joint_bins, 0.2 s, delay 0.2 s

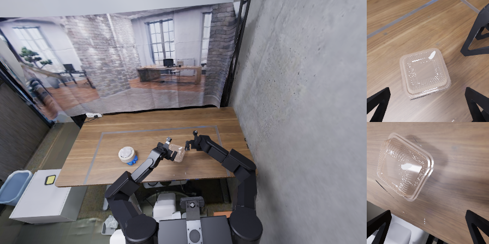R joints -66 23 66 -80 -90 -41 69, 545 -55 131, 13 43 -89, 15 -90 -41, 98. L joints 50 -33 -50 104 54 16 -66, 518 98 185, 57 -42 -71, -60 -80 0, 99. Camera -73 42 1156, 65 -4 -75, -7 -100 -1

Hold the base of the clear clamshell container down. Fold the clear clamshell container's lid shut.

done
